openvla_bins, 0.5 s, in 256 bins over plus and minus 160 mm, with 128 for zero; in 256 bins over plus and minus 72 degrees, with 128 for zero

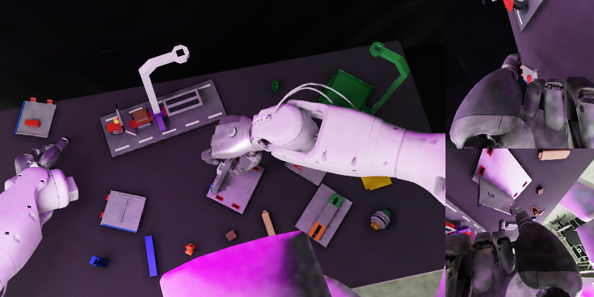R 3 37 973, -10 40 91, 87 48 -12, 27, tips -49 -76 200, -46 -110 198, -28 -77 98, -6 -78 91, 12 -85 82. L -388 -6 1047, 38 -44 81, -79 30 53, 46, tips -51 70 198, -50 125 198, -26 79 99, -6 81 93, 13 87 83. Camera 1059, 0 -30 -96

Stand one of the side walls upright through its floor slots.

128 128 128 128 128 128 80 128 128 128 128 128 128 128 128 128 128 128 128 128 128 128 60 102 147 129 81 166 130 128 128 128 128 128 128 128 128 128 128 128 128 128 128 128
